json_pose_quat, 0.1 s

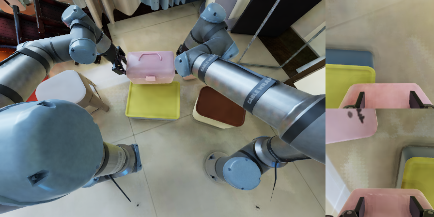R 516 -58 171, -1 34 -94, -100 -3 0, 63. L 507 213 168, 0 -34 -94, 100 3 -1, 63. Camera 79 7 766, 31 1 -95, 1 -100 0
{"right": {"position": [0.516, -0.058, 0.171], "rotation": [0.120, -0.707, 0.686, 0.123], "gripper": 0.063}, "left": {"position": [0.507, 0.213, 0.168], "rotation": [0.121, 0.684, 0.709, -0.122], "gripper": 0.063}}

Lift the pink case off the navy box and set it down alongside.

{"right": {"position": [0.540, -0.054, 0.172], "rotation": [0.123, -0.704, 0.688, 0.126]}, "left": {"position": [0.532, 0.213, 0.169], "rotation": [0.123, 0.685, 0.708, -0.122]}}
